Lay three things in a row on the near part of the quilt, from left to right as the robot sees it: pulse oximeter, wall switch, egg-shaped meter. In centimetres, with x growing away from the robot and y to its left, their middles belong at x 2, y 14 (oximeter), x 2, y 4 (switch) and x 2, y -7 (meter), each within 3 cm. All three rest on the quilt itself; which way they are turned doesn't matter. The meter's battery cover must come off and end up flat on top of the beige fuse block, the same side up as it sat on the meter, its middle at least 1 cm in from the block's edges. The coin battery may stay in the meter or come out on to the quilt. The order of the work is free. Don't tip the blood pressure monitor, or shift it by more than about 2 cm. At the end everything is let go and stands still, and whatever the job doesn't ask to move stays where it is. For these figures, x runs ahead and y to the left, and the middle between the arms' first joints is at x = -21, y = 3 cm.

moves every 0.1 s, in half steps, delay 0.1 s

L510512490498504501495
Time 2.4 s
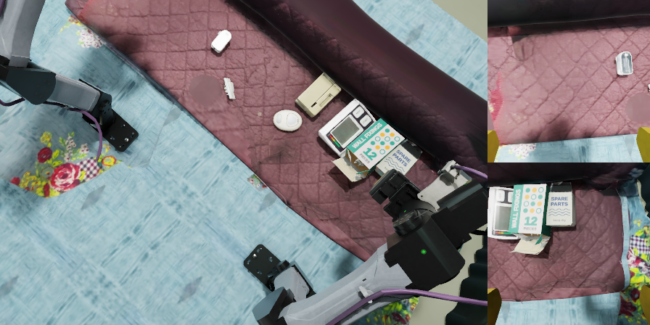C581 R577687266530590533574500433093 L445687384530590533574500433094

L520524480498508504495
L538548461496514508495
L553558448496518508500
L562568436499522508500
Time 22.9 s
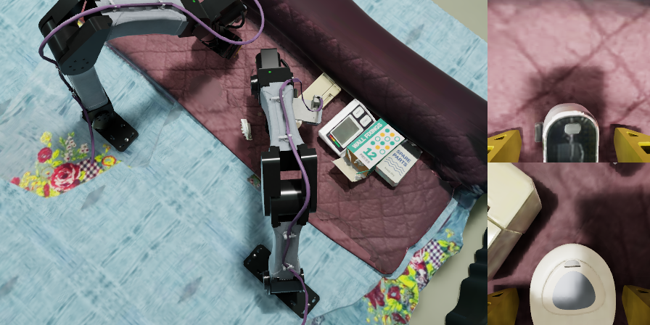C581 R529759323532594495487499401067 L485753376520594527580501440062

R505512494496498498490
R506512491494500499490
R504512489494500499490
R503512488494500499490
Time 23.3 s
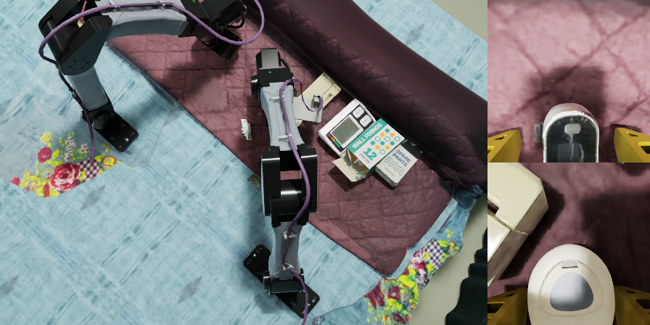C581 R529759324533594496487501401053 L485753376520594527580501440062

R503512488494498499490
R503512488494498499495
R503512488494498499495
R496494488494500499495
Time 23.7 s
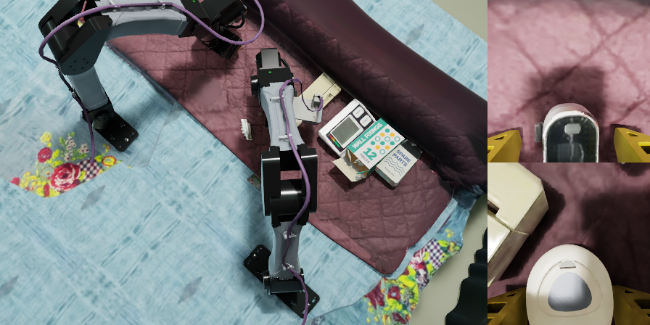C581 R529759324533594496487501401052 L485753376520594527580501440062

R487474490494500499505
R475446486494496499500
R464418485494494499500
R460412470500476500500
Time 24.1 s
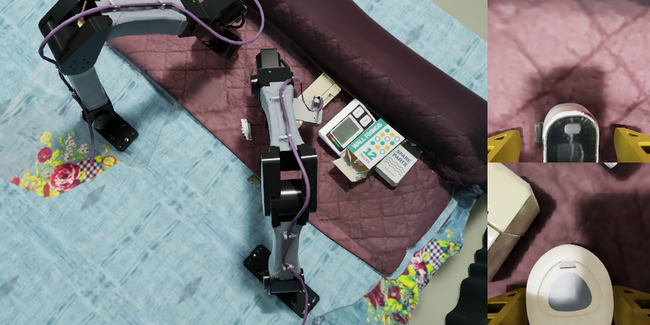C581 R529758322533594493487497401052 L485753376520594527580501440062

R462416449503458500500
R475432414503436500500
R484444409508420501500
R488460427514414502500
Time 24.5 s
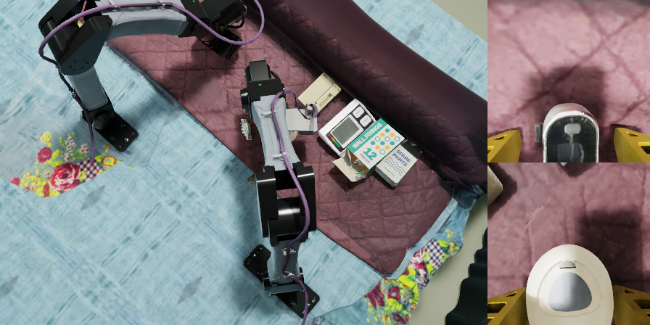C581 R525752309534594493506491401052 L485753376520594527580501440062

R486472448518414504500
R483498490518434504500
R483520518518454504500
R480524537518472504500
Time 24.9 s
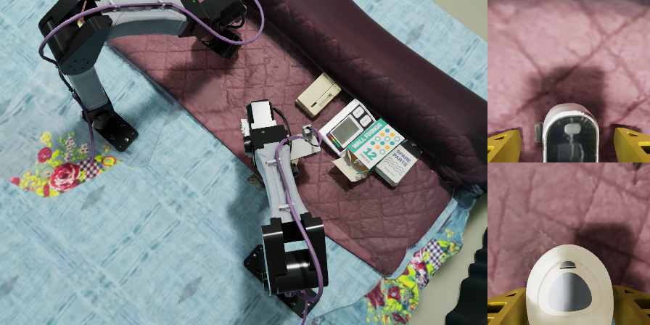C581 R525752295532595503538490408052 L485753376520594527580501440062

R480522537518482504500
R481516534515488504500
R483516530512490503500
R484514525511490504500
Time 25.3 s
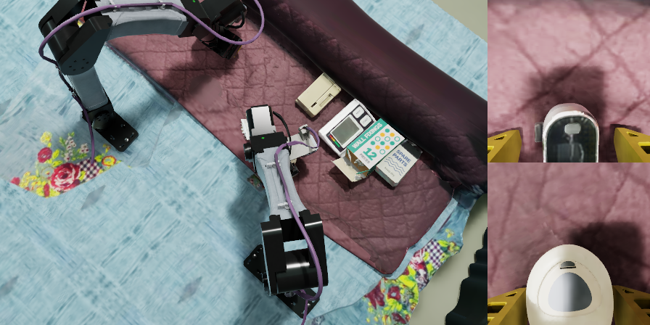C581 R525757296532594509544494410052 L485753376520594527580501440062

R484510522510490503500
R484508522510492503500
R484508522510492503500
R484504519510492503500
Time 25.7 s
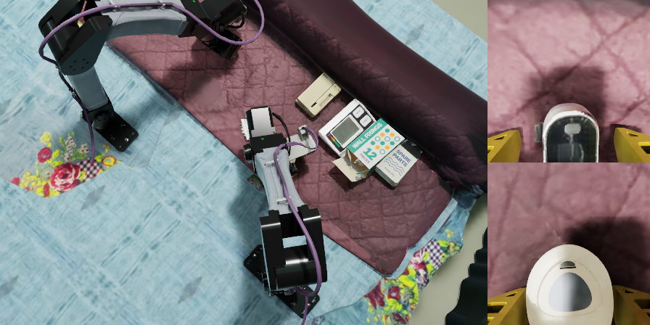C581 R525760297531594509544494410052 L485753376520594527580501440062

R486502518508492504500
R486502515507492502500
R486502515507492502500
R486502515507492502500
R486502515507492502500
R485502516507492502500
R486502515507492502500
R486502515507492502500 L500500500500500500495
R486502515507492502500 L500500500500500500495
R486502515507492502500 L500500500500500500490
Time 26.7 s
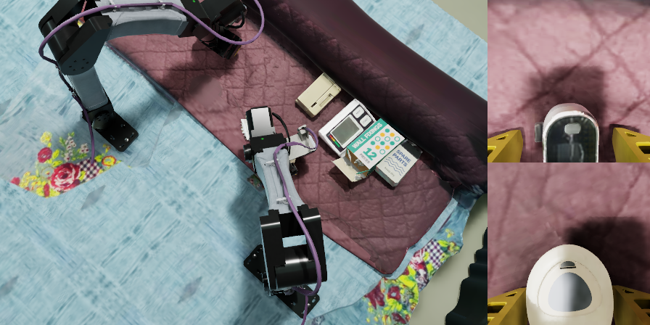C581 R525760297531594510544494410052 L485753376520594527580501440058

R486502515507492502500 L500500500500500500490
R486502515507492502500 L500500500500500500490
R486502515507492502500 L500500500500500500490
R486502515507492502500 L500500500500500500490
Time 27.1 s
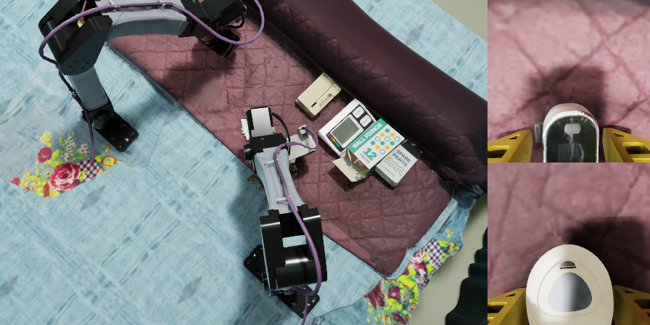C581 R525760297531594510544494410052 L485753376520594527580501440043

R486502515507492502500 L500500500500500500490
R486502515507492502500 L500500500500500500490
R486502515507492502500 L500500500500500500490
R486502515507492502500 L500500500500500500495
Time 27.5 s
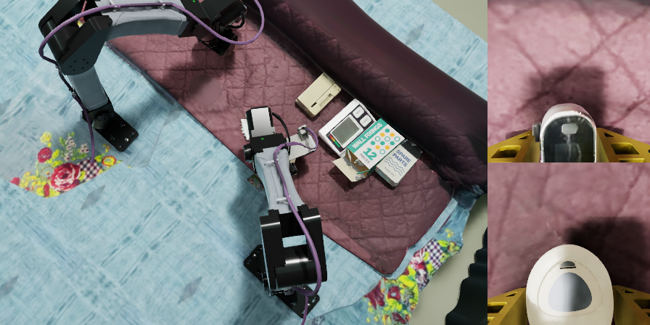C581 R525760297531594510544494410052 L486753376520594527580501440034

R486502515507492502500 L500500500500500500495
R486502515507492502500 L500480500500500500495
R486502515507492502500 L500460500500500500505
R486502515507492502500 L498440481500508500500
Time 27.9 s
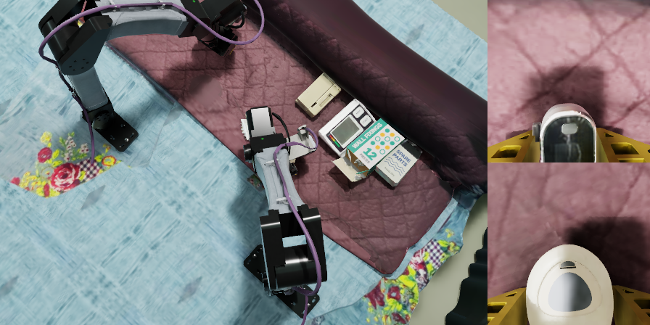C581 R525760297531594510544494410052 L485753376519594527580501440034

R486502515507492502500 L501418462499516498500
R486502515507492502500 L504424415501536494500
R486502515507492502500 L506434378502554493500
R486502515507492502500 L499458348502568496500
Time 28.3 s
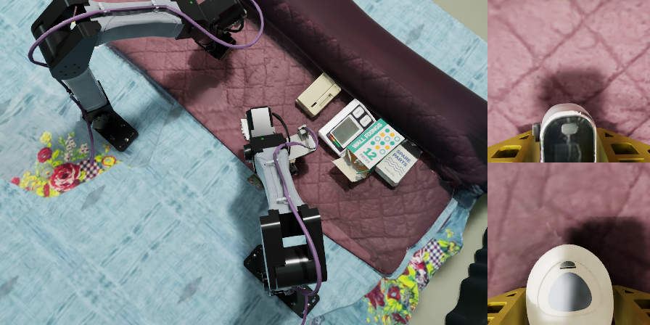C581 R525760297531594510544494410052 L485747369521595525574501433034

R486502515507492502500 L486482338500572500500
R486502515507492502500 L484496355500566503500
R486502515507492502500 L489496371500560500500
R486502515507492502500 L496512421502540499500
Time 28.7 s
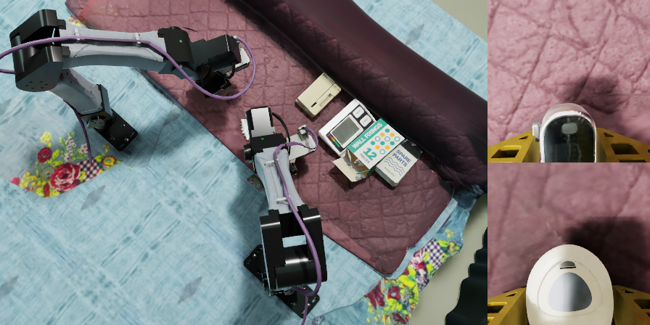C581 R525760297531594510544494410052 L485746343528595515545500411034

R486502515507492502500 L500528460502524496500
R486502515507492502500 L507530490501510494500
R485502516507492502500 L514524499501506492500
R486502515507492502500 L521518502503504490500
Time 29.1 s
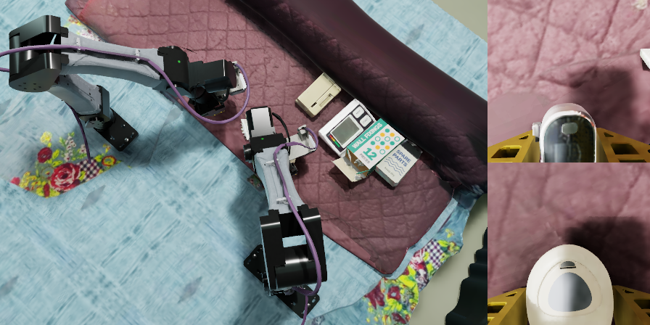C581 R525760297531594510544494410052 L482751335528596510534501406034

R486502515507492502500 L518518501502504493500
R486502515507492502500 L516516501501504494500
R486502515507492502500 L514512502501504494500
R486502515507492502500 L513512500502504496500
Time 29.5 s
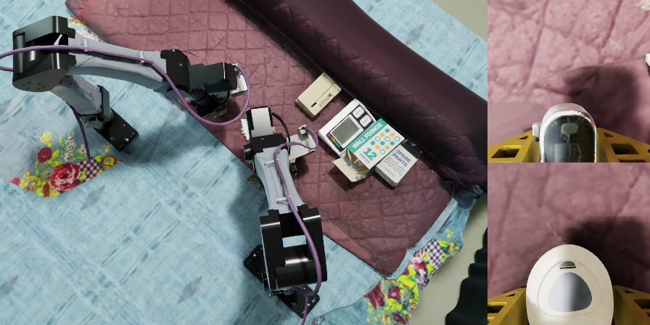C581 R525760297531594510544494410052 L483754335529595511533500406034

R486502515507492502500 L510512500
R486502515507492502500 L510508500
R486502515507492502500 L508504501
R486502515507492502500 L508502501
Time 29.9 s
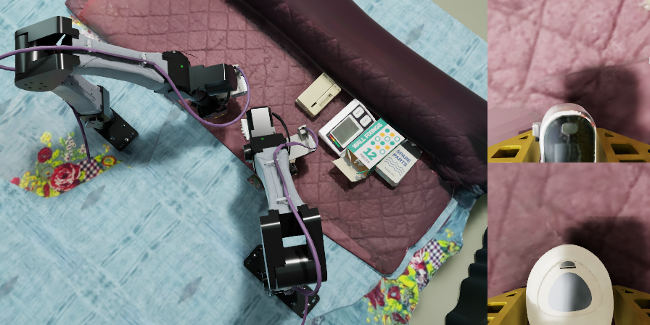C581 R525760297531594510544494410052 L484756335530595511533500406034

R486502515507492502500 L507502502
R486502515507492502500 L506502501
R486502515507492502500 L506502501
R486502515507492502500 L506502501
R486502515507492502500 L506502501
R485502516507492502500 L506502501
R486502515507492502500 L506502501
R486502515507492502500 L504502502
